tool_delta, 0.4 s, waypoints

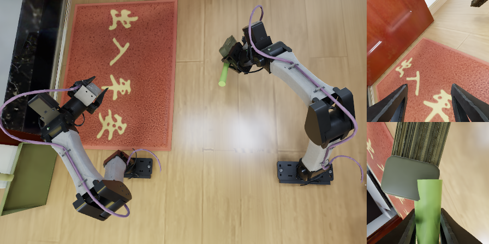R 59 847 402, -61 76 24, 62 64 -46, 24. L -388 720 283, 45 40 80, 65 47 -60, 51. Camera 1001, -13 97 20, 99 13 0

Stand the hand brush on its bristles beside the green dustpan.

R453446503513487501476 L540542513481520515501
